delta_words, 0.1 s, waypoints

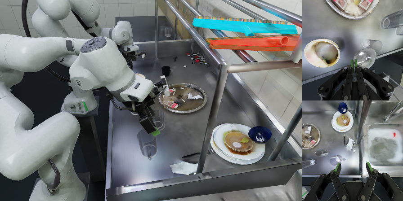R 18 493 505, 48 88 8, 15 0 -99, 87. L -130 694 1174, 11 96 -26, -2 -26 -96, 7. Camera 850, 0 61 79, 100 -1 0

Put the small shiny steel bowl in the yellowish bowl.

R right 0 close 1 L right 3 down 6 away 67 tipnear 1 cw 1 tipleft 2 close 7
